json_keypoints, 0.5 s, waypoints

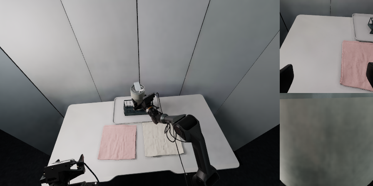R 526 -14 178, 86 50 -9, 50 -87 -1, 82. L 106 320 276, 86 9 -50, 12 -99 2, 100. Camera -74 0 906, 66 -3 -75, -8 -100 -2
{"right": {"points": [422.6, -73.7, 188.4, 500.8, 30.0, 178.1, 551.5, -58.2, 177.0]}, "left": {"points": [2.5, 308.8, 335.9, 113.2, 260.5, 277.5, 98.9, 379.5, 275.0]}}

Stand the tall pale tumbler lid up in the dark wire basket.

{"right": {"points": [419.5, -73.9, 169.9, 508.5, 11.4, 158.5, 538.5, -41.6, 158.0]}, "left": {"points": [2.5, 308.8, 335.9, 113.2, 260.5, 277.6, 99.0, 379.4, 275.0]}}
